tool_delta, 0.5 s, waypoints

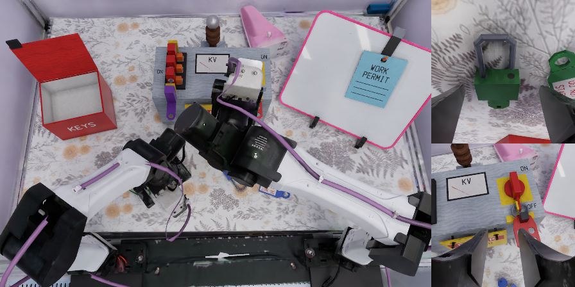R 46 595 300, 17 32 93, 98 0 -18, 35. L -165 874 198, 0 100 -2, -78 -1 -62, 80. Camera 893, 0 95 31, 100 0 0

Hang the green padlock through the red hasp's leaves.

R500500500500500500499 L498496505501498500500
